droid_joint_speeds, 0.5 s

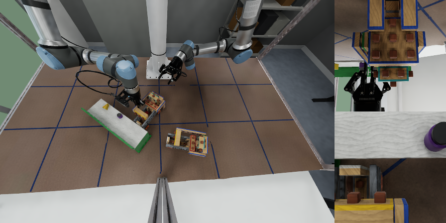R joints 40 -49 98 -103 112 95, 512 -155 173, 5 -4 -100, -60 -80 0, 16. L joints -9 -113 -106 -160 -47 -202, 395 30 285, 76 -59 -26, 61 79 0, 72. Camera 857 1 809, -41 7 -91, 6 100 5

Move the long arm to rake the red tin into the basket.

[-0.01, 0.00, 0.00, 0.01, 0.02, 0.02, 1.00, 0.00, 0.00, 0.00, 0.00, 0.00, 0.00, 0.17]
